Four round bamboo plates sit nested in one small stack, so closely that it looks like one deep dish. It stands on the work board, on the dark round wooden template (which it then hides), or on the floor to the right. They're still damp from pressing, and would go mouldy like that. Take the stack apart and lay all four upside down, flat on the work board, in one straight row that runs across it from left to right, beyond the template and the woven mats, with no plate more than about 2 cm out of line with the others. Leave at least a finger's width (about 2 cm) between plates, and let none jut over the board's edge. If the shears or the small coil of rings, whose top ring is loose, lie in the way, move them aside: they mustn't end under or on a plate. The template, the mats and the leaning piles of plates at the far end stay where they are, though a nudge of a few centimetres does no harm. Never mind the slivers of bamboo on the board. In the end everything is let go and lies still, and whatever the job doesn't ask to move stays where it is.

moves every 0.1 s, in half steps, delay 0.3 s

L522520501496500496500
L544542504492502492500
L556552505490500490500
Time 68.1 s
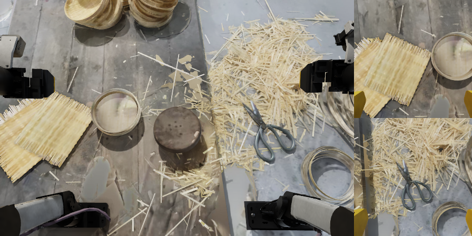C566 R583623326498587549600501501094 L406625326499589546600502499094

L560550503491498488473
L560550503491494488473
L558548501492494490487
L556548501492494490473
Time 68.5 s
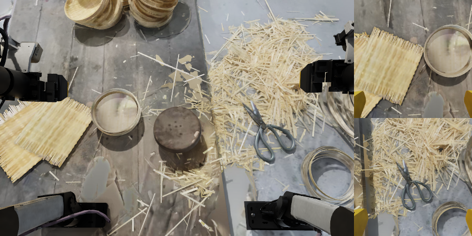C566 R583623326498587549600501501094 L415634327504592539600497496080

L556552503492492490473
L550550504492492490488
L548550502492492490486
L542548502492492492486
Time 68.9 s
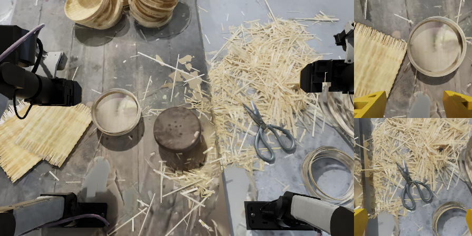C566 R583623326498587549600501501094 L425643327509594533600492496041

L538544502492492492493
L530532503494492494500
L522526503496494494500
L518522503496494496500
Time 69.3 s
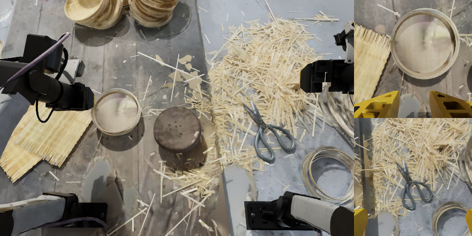C566 R583623326498587549600501501094 L432652327512595529599488498027

L516522503496494496500
L516520503498496496500
L514518503
L514516503498498496500
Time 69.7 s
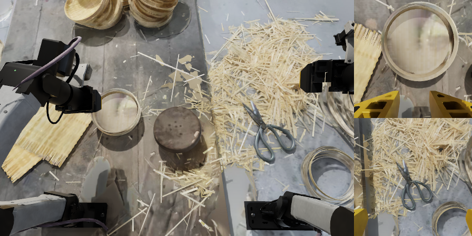C566 R583623326498587549600501501094 L435656327512596526599487501027

L514516503
L514514503
L512510501
L510504502
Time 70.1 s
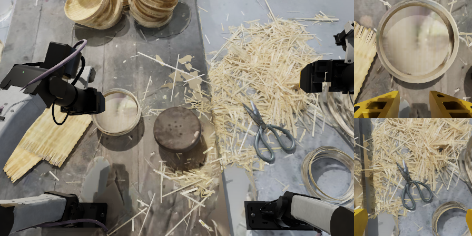C566 R583623326498587549600501501094 L436659327513596525599486503027

L508502504
L506500504
L506500504
L506500504
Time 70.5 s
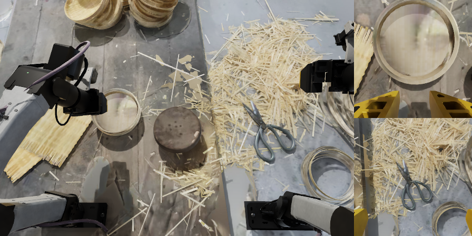C566 R583623326498587549600501501094 L437660327513596525599486503027

L506500502
L506500502
hold
hold
hold
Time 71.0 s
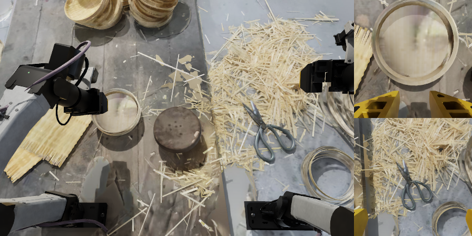C566 R583623326498587549600501501094 L437660328513596525599486503027

hold
hold
L476514509494500496500
L453530520490500492500
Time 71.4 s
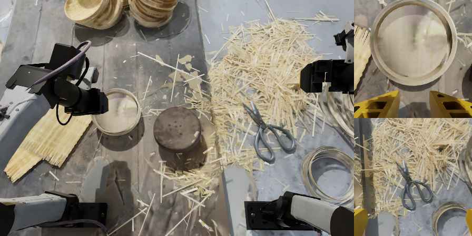C566 R583623326498587549600501501094 L438660328514596525599485503027

L437542527484502491500
L435544529483506489500
L443544529483510485500
L447536532485512483500
L467514530495514486500
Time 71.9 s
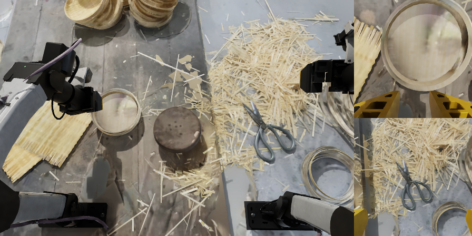C566 R583623326498587549600501501094 L429668330517597515598482509027

L481512525497512486500
L489514523497510486500
L487522521493508486500
L489514517496506490500
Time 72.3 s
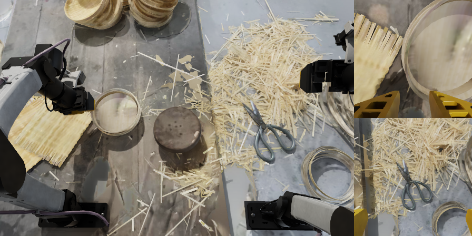C566 R583623326498587549600501501094 L423676333524597505596475509027

L495506516502506494500
L499502516506504496500
L499502514506504498500
L501508512
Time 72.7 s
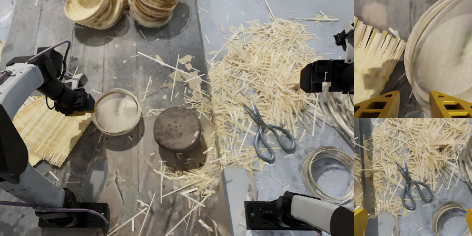C566 R583623326498587549600501501094 L422682334529596499595471509027

L500506506
L502510502
L502514498
L504520496
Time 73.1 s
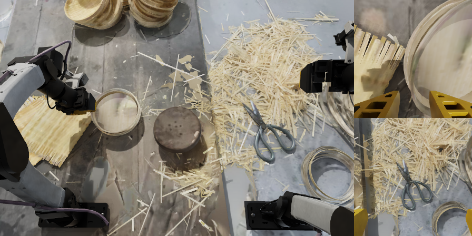C566 R583623326498587549600501501094 L422683336530596501595470508027

L504514496
L504508496
L502504498
L502504498
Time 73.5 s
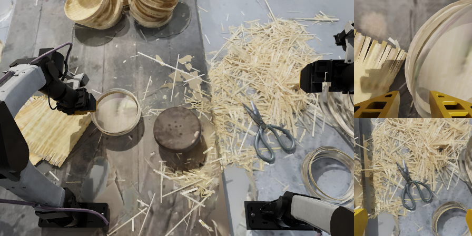C566 R583623326498587549600501501094 L422685336530596501595470508027

L502504498
L502502496
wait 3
L500500500500502500473
L500500500500502500473
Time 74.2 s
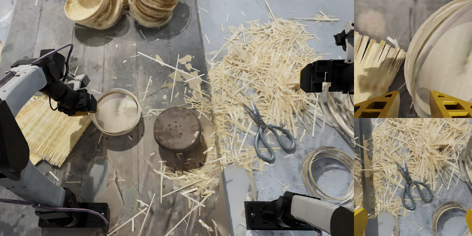C566 R583623326498587549600501501094 L422685336530595501595470508027

L500500500500500500493
hold
hold
hold
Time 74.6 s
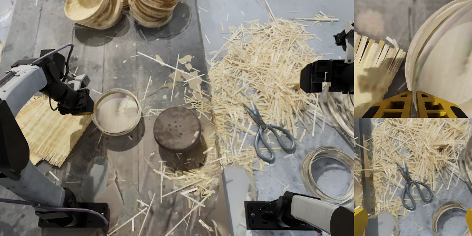C566 R583623326498587549600501501094 L422685336530595501595470507002

L498486500
L498472500
L498444504
L497418512
L495426524512500501499
L495446526516500501499
L497460518514500501499
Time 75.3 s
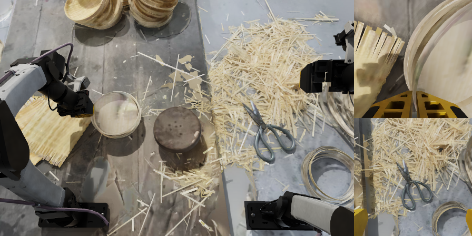C566 R583623326498587549600501501094 L423682333531595495595469509002

L497464516512500501499
L497464516512500501499
L497464516512500501499
L497468514512500501499
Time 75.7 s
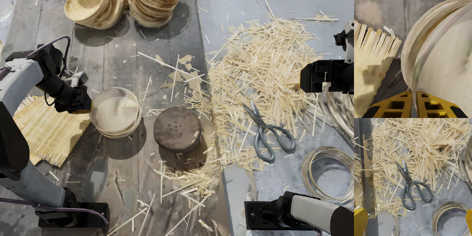C566 R583623326498587549600501501094 L423680334531595496595469509002

L498480508508500502499
L500492504
L500500500
hold
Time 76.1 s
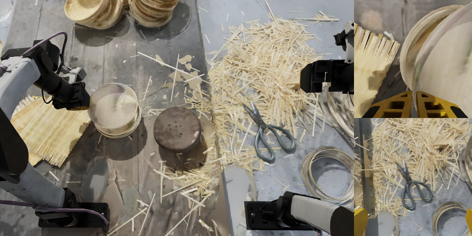C566 R583623326498587549600501501094 L423675336530595501595470507002

hold
L467476518512502509499
L434450535525506521499
L414444546531510527499
L408450542529510531499
L416464536523510529499
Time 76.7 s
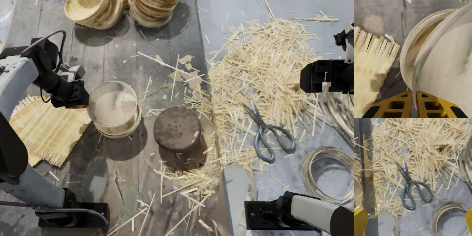C566 R583623326498587549600501501094 L420672339528596506596472504002

L416472534519510531499
L414472540522510533499
L416474542522510533499
L414478542520510533499
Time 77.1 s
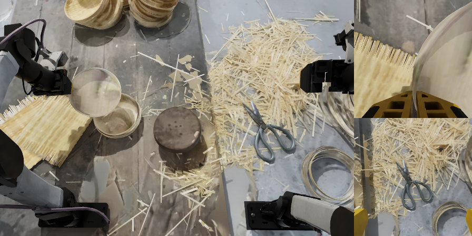C566 R583623326498587549600501501094 L407664345516597519599484497002

L412480542520510535499
L420486540517508531499
L420492540516508533499
L416492542516510535499
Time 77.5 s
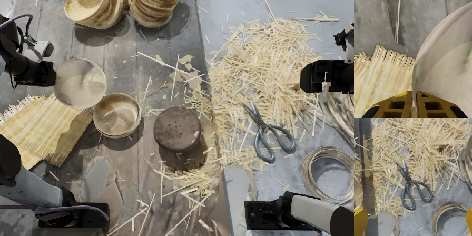C566 R583623326498587549600501501094 L395658353502595532600501491002

L426496536511508531499
L426500538512508533499
L422502544512510537499
L435512533505506530499
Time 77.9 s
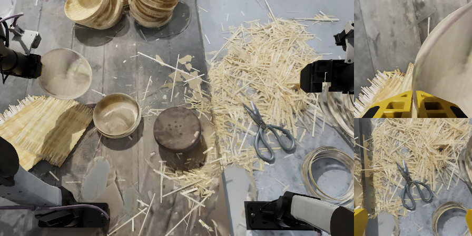C566 R583623326498587549600501501094 L384654359489589544598518488002

L433522531503506532500
L426522540508508536500
L420526542510510540500
L422542536504510542500
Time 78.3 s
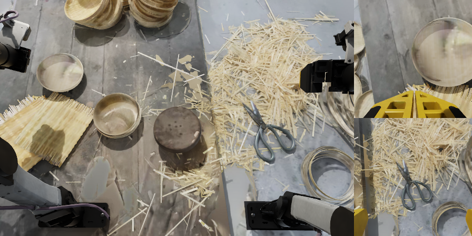C566 R583623326498587549600501501094 L375649367477580555592536486000

L429558533500510540500
L433564533498510540500
L435566531498508540500
L437568529498508540500
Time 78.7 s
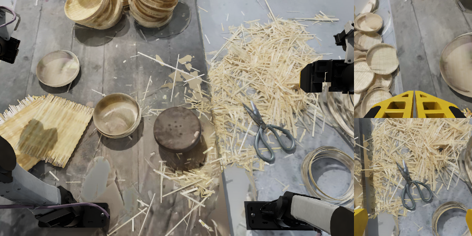C566 R583623326498587549600501501094 L363642378463560571578561489000

L441574527498508540500
L443576527498508540500
L447582525496508540500
L451584524498508540500
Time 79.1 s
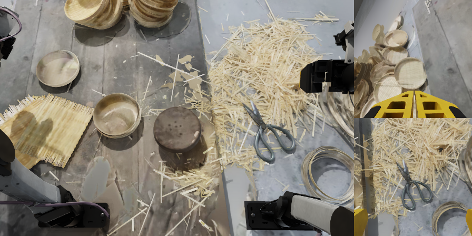C566 R583623326498587549600501501094 L355641385456542579563578493000

L455588522498508540500
L461592522498508540500
L467596520496510538500
L471598517496510538500
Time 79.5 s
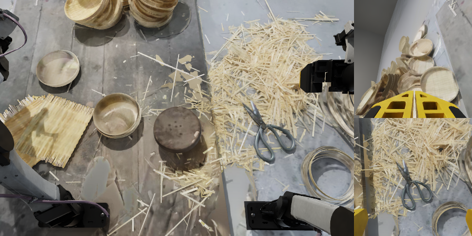C566 R583623326498587549600501501094 L346640392450517585537593503000

L475600513498510538500
L478602511500510540500
L484606507500510538500
L486608505500510538500
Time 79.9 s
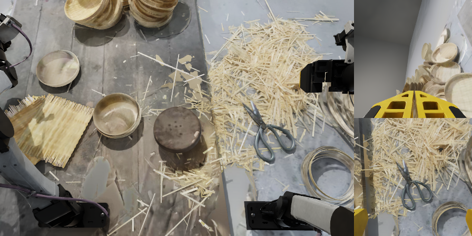C566 R583623326498587549600501501094 L342643396452495588512599512000

L490600502495508524500
L492586502491504512500
L496560502492502504500
L496544500
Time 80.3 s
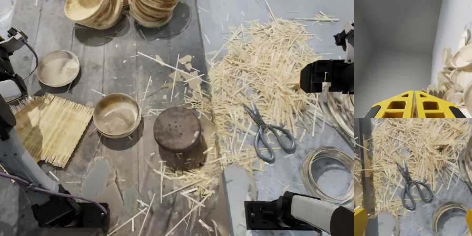C566 R583623326498587549600501501094 L340653397458484589495599516000

L494542498
L494550498
L494554498
L492558498
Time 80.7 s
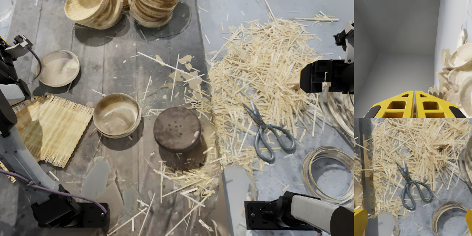C566 R583623326498587549600501501094 L341656397460484590492599514000

L492554498
L494546498
L494538496
L494536496
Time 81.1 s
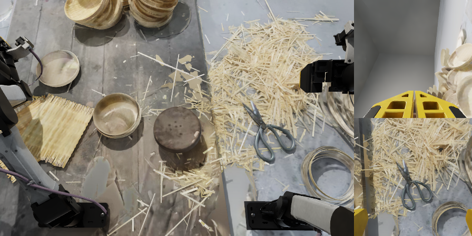C566 R583623326498587549600501501094 L341658397460484590492599514000

L494538496
L494538496
L494536496
L494522496
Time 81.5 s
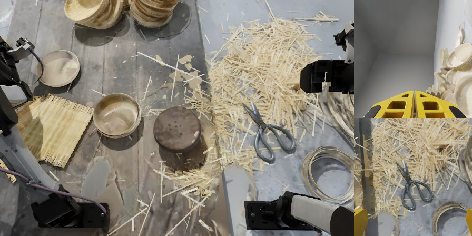C566 R583623326498587549600501501094 L341659397460484590492599514000

L496508496
hold
hold
hold
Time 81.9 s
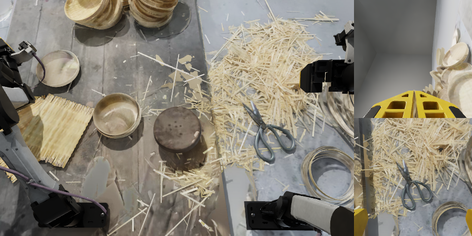C566 R583623326498587549600501501094 L340663397459485590493599513000

hold
L500504500
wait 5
L508500500491496486500
L518498497483494471500
L528484493478490463500
L535438488486488465500
L541414488492486466514
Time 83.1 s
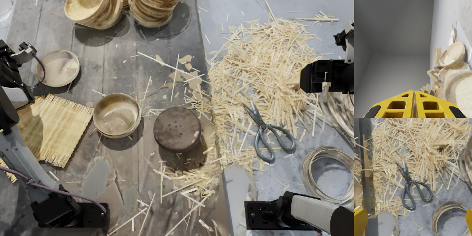C566 R583623326498587549600501501094 L340672396457502590504600500000

L543422482492484464506
L543444476488482463500
L543454472486480461500
L545452472488480463509
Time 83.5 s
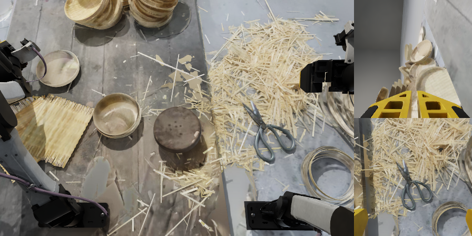C566 R583623326498587549600501501094 L345668395455521587522597488008

L545442476490480464509
L543428480494480466509
L541416484497480468505
L541412486499478470507
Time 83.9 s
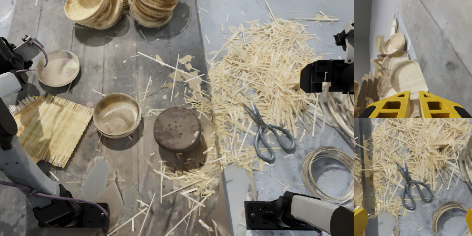C566 R583623326498587549600501501094 L352673389456548576546584473011

L543416486499478470505
L547424486497478470507
L547428486495478468505
L547430488495476468505
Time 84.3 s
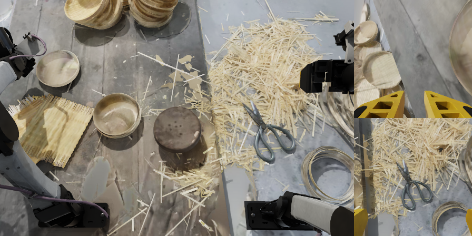C566 R583623326498587549600501501094 L359672384461567563565568467020

L548434492495476468500
L550452492493476468500
L552472494488478467500
L540490500493484474500
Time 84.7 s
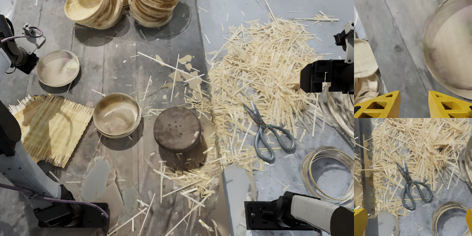C566 R583623326498587549600501501094 L367667379470583547582548468027

L538500502493486476500
L540500498491486476500
L542496500491488476500
L534492508497492482500
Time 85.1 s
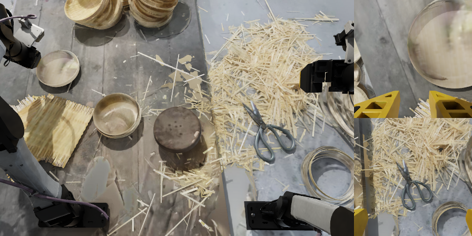C566 R583623326498587549600501501094 L371666377477589539590535473027

L530492509497494486500
L528494505495494486500
L530498503493494484500
L532498504495494484500
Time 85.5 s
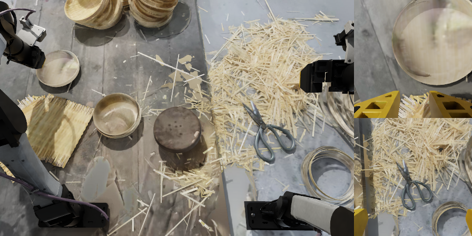C566 R583623326498587549600501501094 L375668375485594531594523477027

L532498504495494486500
L530496505495496488500
L524492505498498492500
L518490507
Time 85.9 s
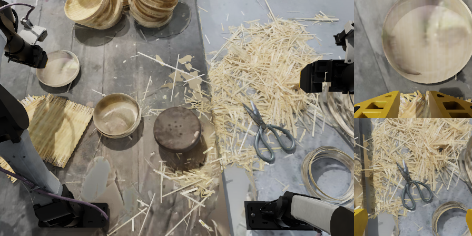C566 R583623326498587549600501501094 L377669375490596526597515480027

L516490505
L516490503
L516490503
L514490503
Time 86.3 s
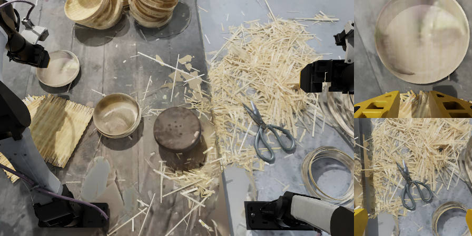C566 R583623326498587549600501501094 L378670375492597525597513481027

L508492504
L502496500
hold
hold
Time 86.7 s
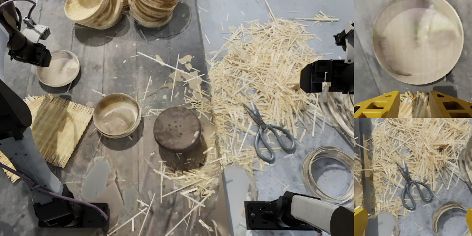C566 R583623326498587549600501501094 L380669376493597525597512480027

L520510503496500504500
L541524510494500508500
L557536513491498512500
L557550511487496515500
L546564508483494519500
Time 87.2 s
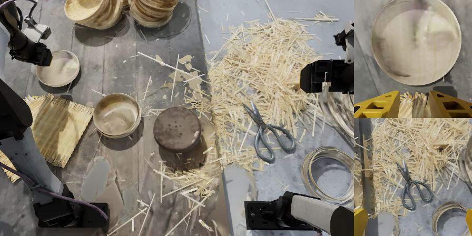C566 R583623326498587549600501501094 L383669377492597525597513480027

L538568508481492521500
L532566508481492525500
L531558511481492529500
L517558511483492529500
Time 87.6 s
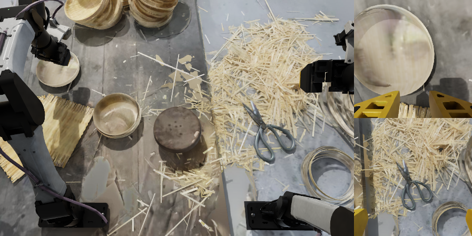C566 R583623326498587549600501501094 L395676379488597519596516477027

L503560514485492529500
L484558509491492522500
L472550505495494518500
L470536501499496512500
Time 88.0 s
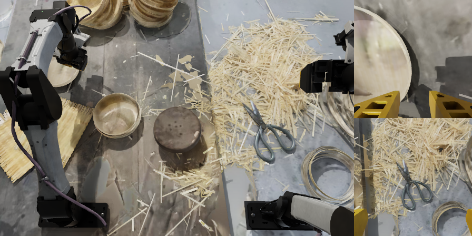C566 R583623326498587549600501501094 L403686382478597509594524475027

L472536499498496510500
L480534491494498508500
L481530487492498508500
L481528487494498506500
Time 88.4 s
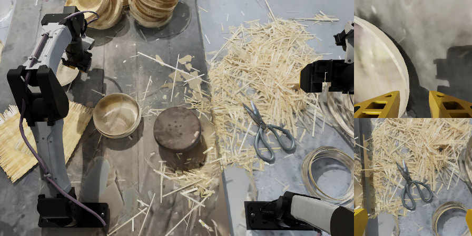C566 R583623326498587549600501501094 L402691384473596509593528477027

L483528487494498506500
L483524487492498506500
L483518489494498506500
L486516491496498506473
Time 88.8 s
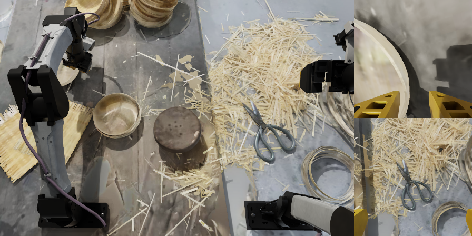C566 R583623326498587549600501501094 L401693383473596508593528477027

L488514493496498504473
L492506494498498502493
L498506496
L500506496
